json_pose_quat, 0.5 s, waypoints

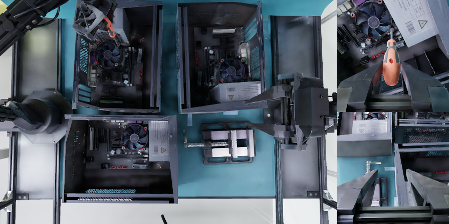R -1 -186 357, 0 71 -70, 100 0 0, 42. L 260 178 246, -2 0 -100, 88 -48 -1, 22. Camera -19 14 830, 5 -2 -100, -1 -100 2
{"right": {"position": [-0.001, -0.186, 0.357], "rotation": [0.275, -0.653, -0.651, -0.272], "gripper": 0.042}, "left": {"position": [0.260, 0.178, 0.246], "rotation": [0.005, -0.859, -0.512, 0.006], "gripper": 0.022}}

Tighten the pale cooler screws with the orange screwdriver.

{"right": {"rotation": [0.275, -0.653, -0.652, -0.271]}, "left": {"position": [0.257, 0.178, 0.251], "rotation": [-0.001, -0.857, -0.516, 0.005], "gripper": 0.000}}
